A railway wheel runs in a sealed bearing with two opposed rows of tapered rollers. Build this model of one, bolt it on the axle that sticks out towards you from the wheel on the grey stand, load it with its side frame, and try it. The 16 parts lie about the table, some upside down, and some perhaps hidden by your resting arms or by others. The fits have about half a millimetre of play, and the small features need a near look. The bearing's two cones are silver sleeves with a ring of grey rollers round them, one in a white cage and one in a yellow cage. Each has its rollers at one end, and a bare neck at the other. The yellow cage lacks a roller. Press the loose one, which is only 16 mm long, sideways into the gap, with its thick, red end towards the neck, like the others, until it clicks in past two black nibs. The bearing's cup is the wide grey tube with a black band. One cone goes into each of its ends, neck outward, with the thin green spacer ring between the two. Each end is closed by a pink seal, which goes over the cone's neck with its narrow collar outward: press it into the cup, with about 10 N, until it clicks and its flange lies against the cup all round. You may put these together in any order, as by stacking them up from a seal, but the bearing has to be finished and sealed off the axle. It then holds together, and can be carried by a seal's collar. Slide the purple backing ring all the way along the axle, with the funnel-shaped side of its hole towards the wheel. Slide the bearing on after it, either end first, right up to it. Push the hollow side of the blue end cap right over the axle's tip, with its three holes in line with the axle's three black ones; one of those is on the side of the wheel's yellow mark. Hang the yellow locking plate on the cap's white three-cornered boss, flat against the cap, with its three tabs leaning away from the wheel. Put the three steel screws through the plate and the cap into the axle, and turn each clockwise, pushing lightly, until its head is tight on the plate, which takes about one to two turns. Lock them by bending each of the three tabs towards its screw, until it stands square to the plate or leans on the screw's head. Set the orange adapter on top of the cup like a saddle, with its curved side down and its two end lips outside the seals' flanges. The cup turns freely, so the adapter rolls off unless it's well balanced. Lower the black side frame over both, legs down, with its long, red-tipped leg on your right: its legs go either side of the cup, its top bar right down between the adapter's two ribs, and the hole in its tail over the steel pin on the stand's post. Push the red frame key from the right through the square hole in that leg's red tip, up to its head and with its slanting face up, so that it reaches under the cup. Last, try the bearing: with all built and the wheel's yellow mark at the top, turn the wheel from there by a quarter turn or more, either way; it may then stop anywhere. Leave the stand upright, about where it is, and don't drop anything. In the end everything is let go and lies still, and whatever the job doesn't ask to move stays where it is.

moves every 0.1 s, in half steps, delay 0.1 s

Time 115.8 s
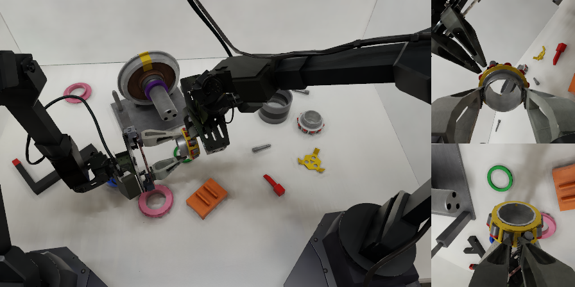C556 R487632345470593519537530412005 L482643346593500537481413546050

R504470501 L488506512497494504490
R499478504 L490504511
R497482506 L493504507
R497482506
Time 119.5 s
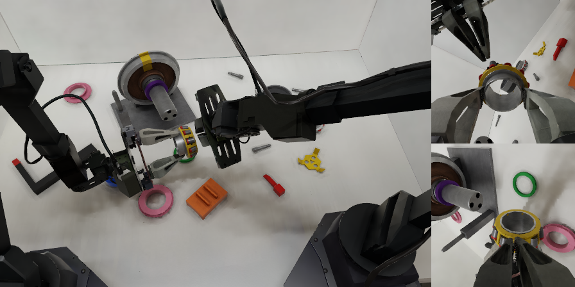C556 R491634346458580544531558424000 L481644347592502539482413546050

R503506496
hold
hold
hold
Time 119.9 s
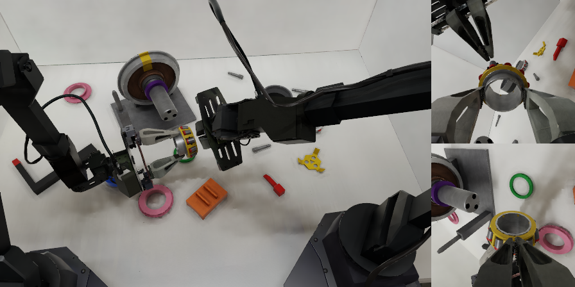C556 R491635345459580543532557424000 L481644347592502539482413546050

hold
R498504500
R498506500498500502500
R496508499
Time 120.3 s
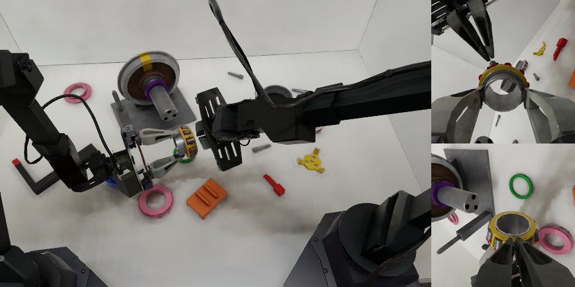C556 R491635345459581543532557424000 L481644347592502539482413546050

R498508502
R497506504
hold
hold
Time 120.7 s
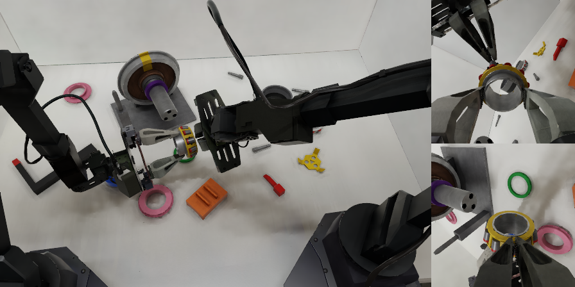C556 R491637345459581542532556424000 L481644347592502539482413546050

R500498502
R498498502
R494498501
R492498499
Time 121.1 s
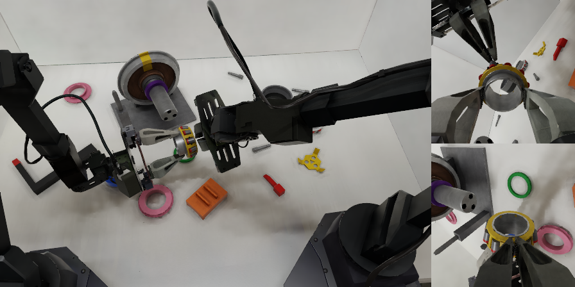C556 R491637345459581542532556423000 L481644347592502539482413546050

R488496498
R484494500
R481490503
R481490503
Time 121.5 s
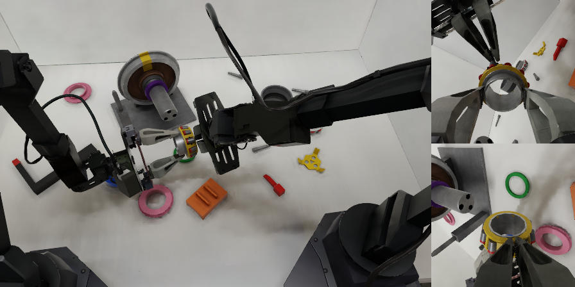C556 R490638345460581542532555423000 L481644347592502539482413546050

R482490501
R482490501
R482490499
R482488499
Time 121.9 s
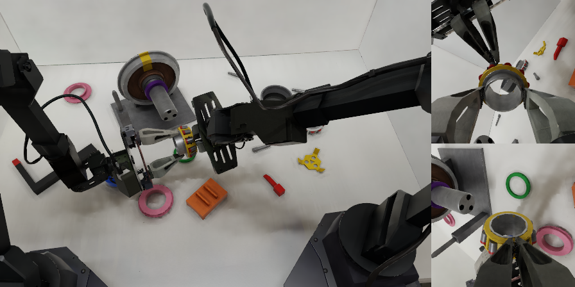C556 R490638345461582542531555423000 L481644347592502540482413546050

R484488500
R484488500
R484488498
R484488498
R486490496
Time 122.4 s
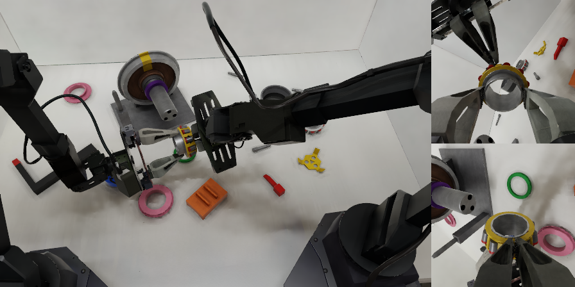C556 R489637346461581543531556423000 L480644347592502540481413546050

R487492494
R489494494 L504500499
R491496495 L503500496
R491496495 L504500499
R491496495 L505502497
R489496492 L504500499
R489496492 L504500499
R491496495 L504500499
R491494495 L504500499
R491494495 L504500499
R491496495 L505500497
R491496493 L504500499
R493496493 L505500497
R495496495 L505502497
R503496496 L505500497
R509496497 L505500497
R516494498 L505500497
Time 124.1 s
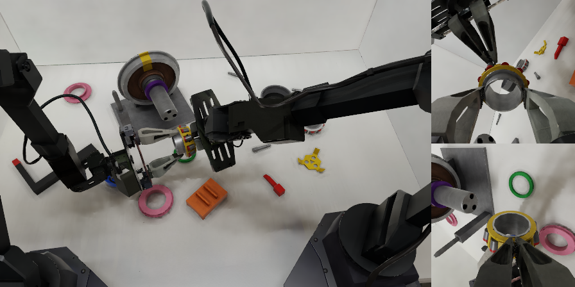C556 R489637346460581543531556423000 L480644348592501540481413546050

R524496500 L505500497
R534496503 L505500497
R545498511 L503500496
R545492521506500501532
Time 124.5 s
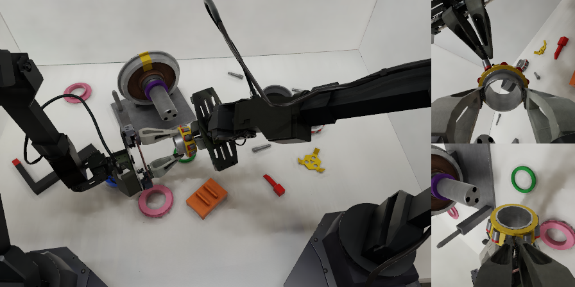C556 R489634345456580542533557425000 L481644347592502540481413546050

R542484531512496504532 L496500501
R529470537521488507522 L496500501
R519462537525484508500 L495500503
R513458534529482508500
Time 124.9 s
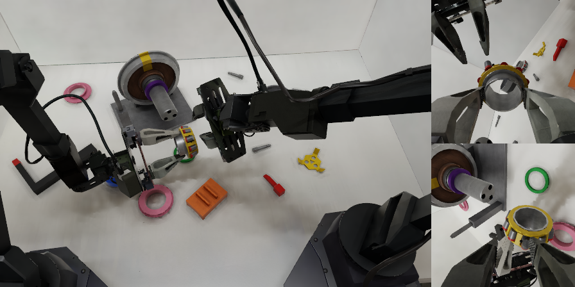C556 R490629348449573545535566433031 L481644347592502539482413546050

R511456532531480509500
R514458530533480509500
R512460528533478507500
R514472528532478503500
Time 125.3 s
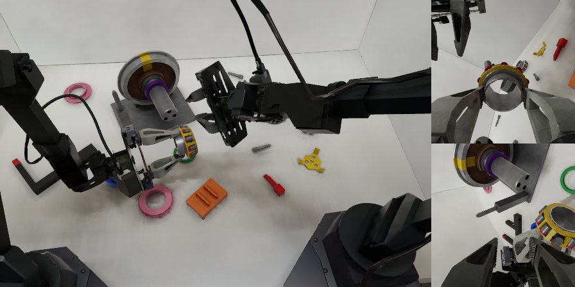C556 R488619353435559549537580453031 L481644347592502539482413546050

R512484526532476501500
R514502526531474497500
R514516526529474494500
R515530521526472492500
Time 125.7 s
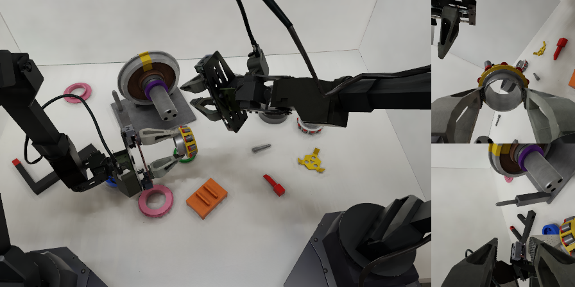C556 R486613356424546546541589478031 L481644347592502540482413546050

R518532515523470493500
R523534510521468495500
R523534506521468495500
R529536498519466497500
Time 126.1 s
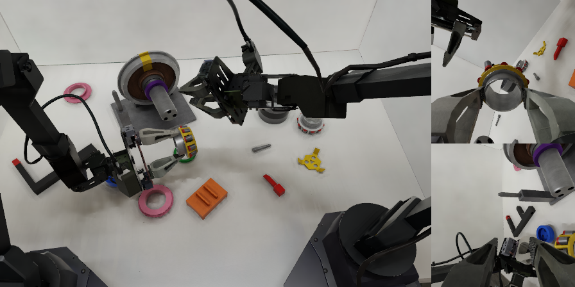C556 R485616357415540535544590502031 L481644347592502540482413546050

R529534492518466499500
R534532489516466502500
R537532483514466504500
R542528476511464506500
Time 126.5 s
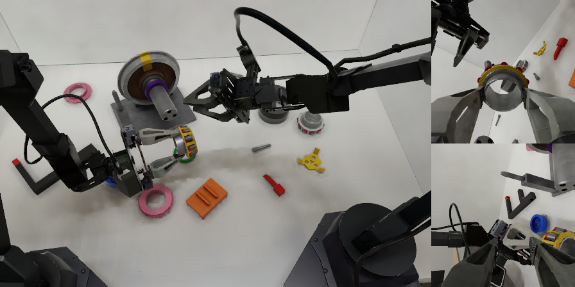C556 R487620353408536517539589524031 L481644347592502540482413546050

R548526475509464507500
R551522471506466511500
R551518471506466515500
R541518484503468519500
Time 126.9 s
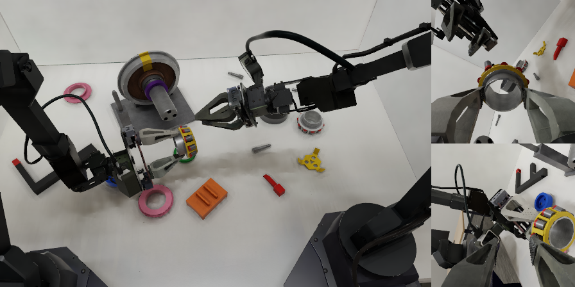C556 R493623346405530494525589537031 L481644347592502540482413546050

R533522497503468521500
R518532513504472525500
R511538524504478525500
R509534524501486520500
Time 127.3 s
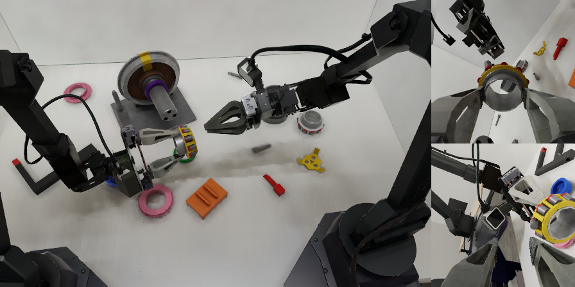C556 R495629345406515471501590543031 L481644347592502540482413546050

R511528524500492516500
R511524522500496514500
R511520520502498512500
R511518518502500510500
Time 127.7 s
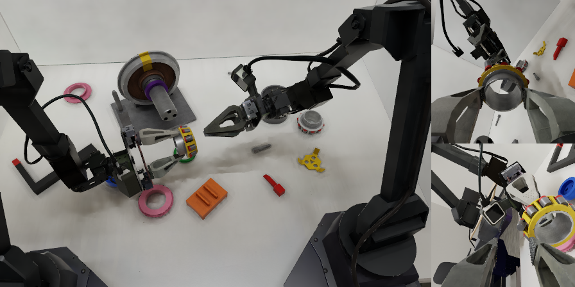C556 R494633346407507463490590543031 L481644347592502540482413546050

R514516516500500510500
R514510514501502506500
R514508516501504506500
R514512516501502508500
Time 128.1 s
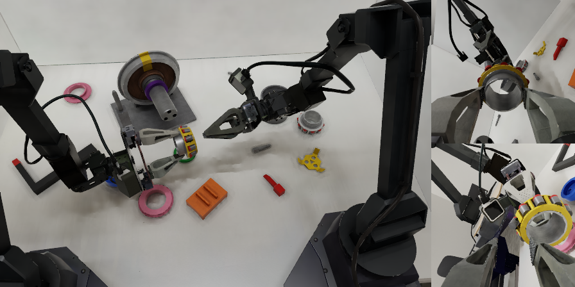C556 R494636347409503460484589543031 L481644347592502540482413546050

R514510514501502508500
R514506514499504504500
R514500512500508502500
R514500512500508500500
